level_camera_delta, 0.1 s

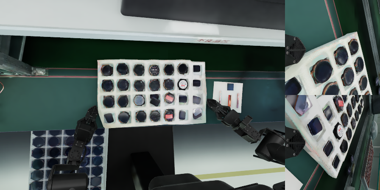R 500 862 -13, -62 45 64, 71 -1 70, 0. L -81 865 -51, 25 64 73, 93 4 -36, 0. Camera 895, 17 99 2, 99 -17 0

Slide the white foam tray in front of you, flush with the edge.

R482495489500498502500 L519494500501504495500
